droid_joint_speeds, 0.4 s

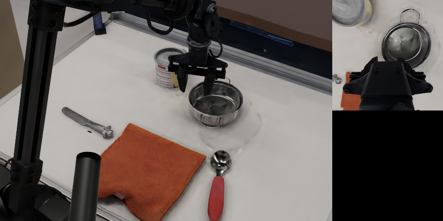R joints -6 23 4 4 61 -30, 365 -36 68, 2 3 -100, 34 -94 -2, 33. Camera -165 -297 547, 63 38 -67, 52 -85 0

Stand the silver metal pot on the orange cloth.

[0.06, 0.10, -0.15, -0.03, 0.05, 0.08, 0.39]
